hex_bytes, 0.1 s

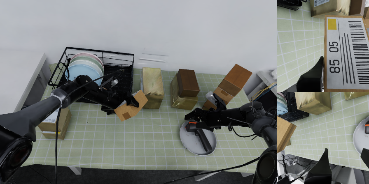R 289 583 318, -52 81 29, 81 57 -13, 70. L 21 568 355, 74 67 10, 67 -74 -1, 78. Camera 765, 8 79 61, 99 -11 0

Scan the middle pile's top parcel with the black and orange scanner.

7D688A7E87897FC7504C57DA7BC80E8627CF8C9A01
